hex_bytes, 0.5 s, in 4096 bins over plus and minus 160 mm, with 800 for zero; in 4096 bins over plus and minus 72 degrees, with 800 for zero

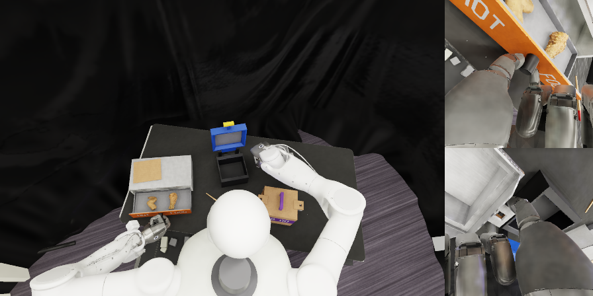R 177 1108 541, 9 100 4, 14 3 -99, 37, tips -44 -75 204, -42 -125 202, -23 -72 106, -6 -78 95, 15 -80 89. L -299 1190 276, -8 50 86, 100 0 9, 18, tips -42 85 196, -41 114 197, -18 76 104, 0 81 93, 21 83 87. Camera 1243, 0 88 48, 100 0 0

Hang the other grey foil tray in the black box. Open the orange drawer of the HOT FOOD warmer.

0EA7D165280E8247B1FFF8008008008008008008008008008008008008008008007F87FA7F37FF7FA8039AF7D179C8207E085C81B800800800800800800800800800
